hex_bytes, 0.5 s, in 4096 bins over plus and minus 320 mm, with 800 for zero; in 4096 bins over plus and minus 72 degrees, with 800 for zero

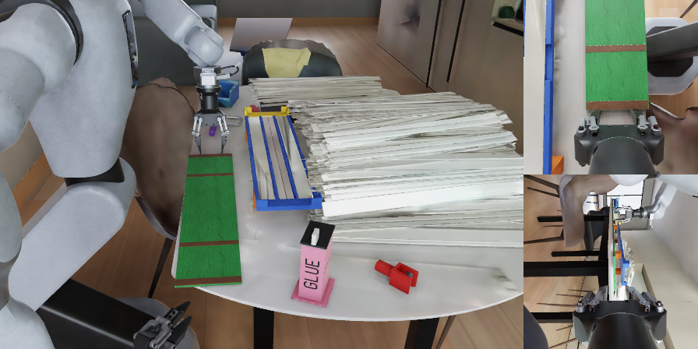R -126 599 586, 46 -1 89, 0 -100 -1, 35. L -142 593 1213, 1 99 -16, -100 0 -9, 60. Camera 604, 0 48 88, 100 -1 0

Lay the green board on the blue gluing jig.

80080080080080080098B8EC7FD82B800800800549
